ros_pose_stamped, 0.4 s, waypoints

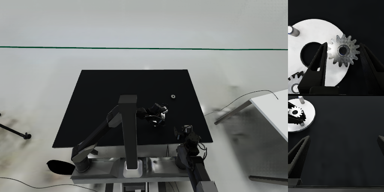R 144 -339 133, 89 -3 -45, -3 -100 2, 94. L 263 -222 53, 30 -60 -74, -90 -44 -1, 42. Camera -128 -49 930, 56 -3 -82, -3 -100 2
right_pose: {position: {x: 0.1435, y: -0.3385, z: 0.1333}, orientation: {x: 0.852, y: -0.005, z: 0.523, w: 0.016}}
right_gripper: {position: 0.0936}
left_pose: {position: {x: 0.2631, y: -0.2218, z: 0.0528}, orientation: {x: 0.791, y: -0.496, z: 0.306, w: 0.188}}
left_gripper: {position: 0.0421}

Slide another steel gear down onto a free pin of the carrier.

left_pose: {position: {x: 0.2605, y: -0.2222, z: 0.0443}, orientation: {x: 0.792, y: -0.498, z: 0.300, w: 0.184}}
left_gripper: {position: 0.0294}
